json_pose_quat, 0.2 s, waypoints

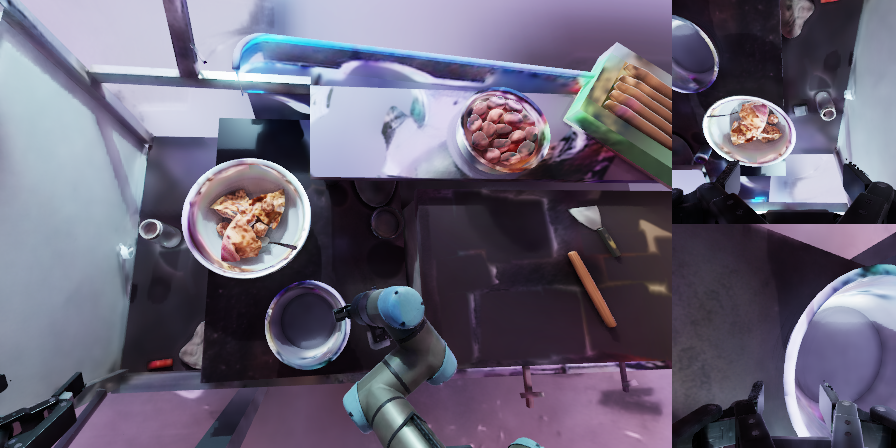R 428 -84 126, -6 22 -97, -24 94 23, 51. L 373 359 543, 47 -3 -88, 3 100 -1, 88. Camera 473 18 993, 22 -8 -97, -2 -100 8
{"right": {"position": [0.428, -0.084, 0.126], "rotation": [0.014, 0.125, -0.985, -0.116], "gripper": 0.051}, "left": {"position": [0.373, 0.359, 0.543], "rotation": [0.244, 0.014, 0.970, -0.010], "gripper": 0.088}}

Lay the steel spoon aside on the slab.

{"right": {"position": [0.451, -0.065, 0.128], "rotation": [0.022, 0.034, -0.994, -0.101], "gripper": 0.050}}
